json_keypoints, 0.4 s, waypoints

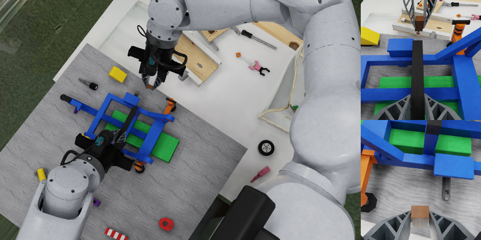R 378 -215 188, -6 52 -85, 97 23 7, 13. L 359 -66 217, 11 -70 -70, -99 -15 0, 12. Camera 124 22 1240, 13 -19 -97, -83 -56 0
{"right": {"points": [385.9, -277.3, 290.3, 362.1, -218.4, 187.1, 394.4, -210.8, 189.4]}, "left": {"points": [345.8, 17.7, 301.2, 342.7, -68.9, 216.7, 374.4, -64.1, 216.7]}}

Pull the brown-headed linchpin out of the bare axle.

{"right": {"points": [318.5, -297.7, 272.9, 317.5, -283.9, 153.3, 335.6, -275.8, 155.8]}, "left": {"points": [345.8, 17.8, 301.2, 348.8, -67.8, 216.6, 368.6, -64.8, 216.6]}}
